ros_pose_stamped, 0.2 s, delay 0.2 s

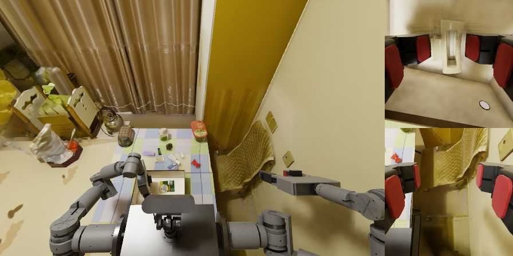R 263 -499 905, 58 1 -81, 0 -100 -1, 106. L 336 209 505, -1 0 -100, -98 -22 0, 41. Camera -122 -49 1695, 66 -4 -75, -2 -100 3
right_pose: {position: {x: 0.2631, y: -0.4990, z: 0.9046}, orientation: {x: -0.952, y: 0.002, z: -0.307, w: 0.005}}
right_gripper: {position: 0.1060}
left_pose: {position: {x: 0.3356, y: 0.2088, z: 0.5048}, orientation: {x: 0.781, y: -0.625, z: -0.003, w: 0.001}}
left_gripper: {position: 0.0413}

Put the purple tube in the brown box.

right_pose: {position: {x: 0.2633, y: -0.5008, z: 0.9056}, orientation: {x: -0.952, y: 0.002, z: -0.306, w: 0.004}}
left_pose: {position: {x: 0.3349, y: 0.2089, z: 0.5142}, orientation: {x: 0.783, y: -0.622, z: -0.003, w: 0.001}}
left_gripper: {position: 0.1054}
